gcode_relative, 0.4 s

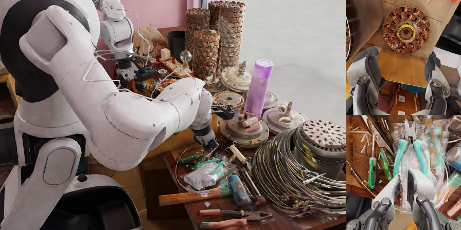R 379 -304 86, 34 7 -94, 22 -97 1, 9. L 233 22 160, 11 -22 -97, -95 -32 -4, 61. Camera -19 -911 720, 33 75 -57, 91 -41 -1

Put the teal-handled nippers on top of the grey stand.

T1 G91 G1 X21.7 Y-2.1 Z-14.8 A-2.2 B-0.4 C3.4 S49.6
T2 G91 G1 X0.0 Y0.0 Z0.0 A0.0 B0.0 C0.0 S61.3
